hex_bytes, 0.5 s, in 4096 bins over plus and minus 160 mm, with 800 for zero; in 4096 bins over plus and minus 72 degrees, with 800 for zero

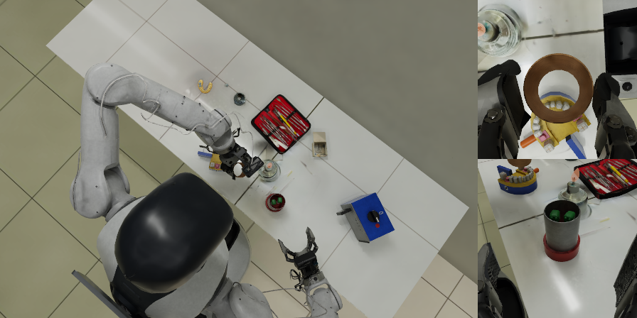R 193 1190 -35, -38 10 92, 93 0 38, 104. L 8 1167 187, 35 85 -41, -71 -5 -70, 57. Camera 1348, 0 98 19, 100 0 0

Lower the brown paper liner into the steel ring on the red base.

80080080080080080020BD9A6F39E78AD9A66F5923
